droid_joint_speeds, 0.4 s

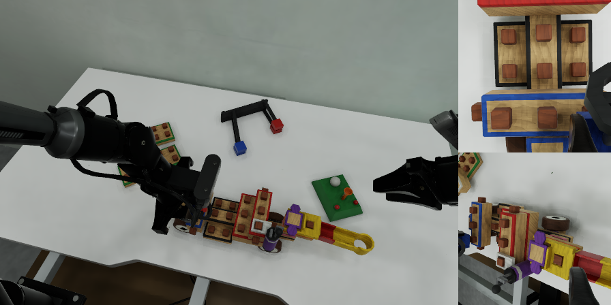R joints -14 95 -51 47 63 -46, 289 -234 225, 14 63 -77, 9 -78 -62, 34. L joints -28 99 -42 -32 31 88, 223 94 129, 0 -33 -94, -100 3 -1, 27. Camera 21 -22 643, 56 12 -82, 21 -98 0

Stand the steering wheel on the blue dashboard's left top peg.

[0.00, 0.00, 0.00, 0.00, 0.00, 0.00, 0.66, 0.00, 0.00, 0.00, 0.00, 0.00, 0.00, 1.00]
